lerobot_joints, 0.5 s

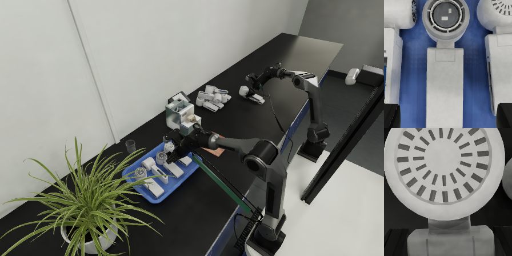R joints -29 127 -101 19 47 -39, 482 -499 84, 49 1 -87, 1 -100 -1, 44. L joints -1 106 -78 -5 37 5, 462 273 127, 53 -6 -85, -7 -100 2, 62. Camera 0 741 842, 48 -60 -64, -78 -62 0
{"right_j1.pos": -28.5, "right_j2.pos": 126.9, "right_j3.pos": -100.9, "right_j4.pos": 18.6, "right_j5.pos": 47.5, "right_j6.pos": -38.8, "right_grip.pos": 45, "left_j1.pos": -1.4, "left_j2.pos": 106.3, "left_j3.pos": -77.6, "left_j4.pos": -4.5, "left_j5.pos": 37.0, "left_j6.pos": 4.8, "left_grip.pos": 63}

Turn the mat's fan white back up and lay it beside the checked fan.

{"right_j1.pos": -28.5, "right_j2.pos": 126.9, "right_j3.pos": -100.9, "right_j4.pos": 18.6, "right_j5.pos": 47.5, "right_j6.pos": -38.8, "right_grip.pos": 0, "left_j1.pos": -2.0, "left_j2.pos": 112.7, "left_j3.pos": -78.2, "left_j4.pos": -3.0, "left_j5.pos": 29.8, "left_j6.pos": 4.1, "left_grip.pos": 64}
